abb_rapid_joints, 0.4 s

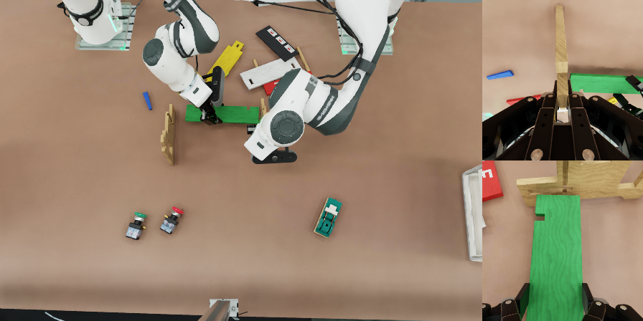R joints 44 27 11 -127 59 170 -93, 365 -43 44, 1 43 -90, 100 -4 -1, 64. L joints -32 38 -3 -88 -15 106 -33, 460 112 121, -43 -3 -90, 5 -100 1, 11. Camera 891 38 1033, -34 -1 -94, -1 100 0
T_ROB_R: MoveAbsJ [43.5,26.7,10.8,-126.7,58.7,169.6,-92.6], vmax, fine, tool0;
T_ROB_R: g_MoveTo 63.9;
T_ROB_L: MoveAbsJ [-32.5,37.8,-2.5,-87.5,-15.5,106.0,-32.8], vmax, fine, tool0;
T_ROB_L: g_MoveTo 11.1;

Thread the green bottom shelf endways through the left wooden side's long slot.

T_ROB_R: MoveAbsJ [43.6,26.0,10.7,-127.5,58.5,169.4,-92.3], vmax, fine, tool0;
T_ROB_R: g_MoveTo 23.3;
T_ROB_L: g_MoveTo 0.2;
